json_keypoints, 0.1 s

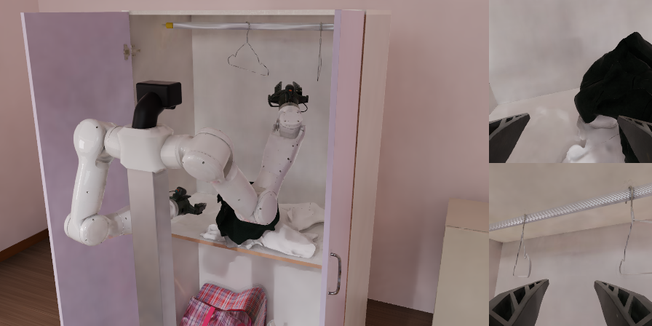R 608 -183 688, 78 38 49, 44 -90 -1, 42. L 478 156 202, 99 -11 -12, -13 -98 -17, 78. Camera -1102 -877 944, 85 44 -29, 46 -89 0
{"right": {"points": [513.7, -228.2, 629.0, 594.1, -154.8, 688.3, 621.3, -210.4, 687.9]}, "left": {"points": [359.5, 170.1, 216.2, 471.2, 108.4, 193.7, 484.4, 204.2, 210.4]}}

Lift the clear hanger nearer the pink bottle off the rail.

{"right": {"points": [528.0, -184.6, 630.4, 602.2, -105.0, 690.1, 633.9, -159.9, 690.3]}}
